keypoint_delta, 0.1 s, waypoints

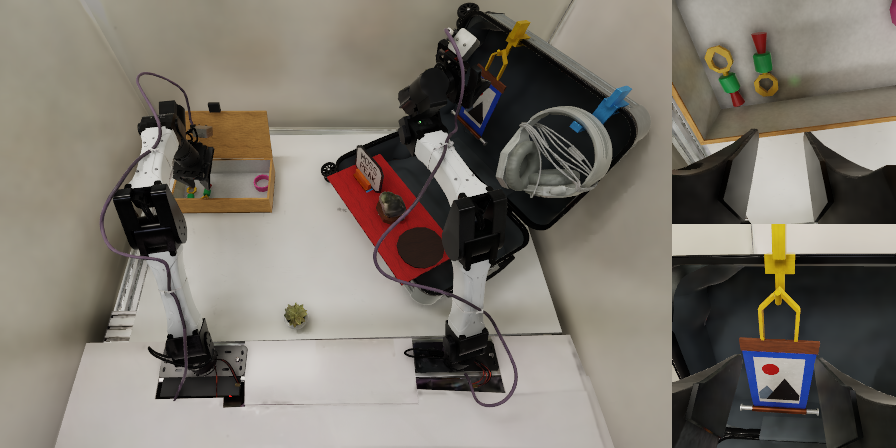R 324 529 718, 84 -17 51, 52 0 -86, 65. L -372 838 636, 6 96 27, 99 -3 -10, 40. Camera 950, 1 86 52, 100 -2 0

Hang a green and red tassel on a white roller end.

R500501501498497502502499493 L492516501488502500497501490
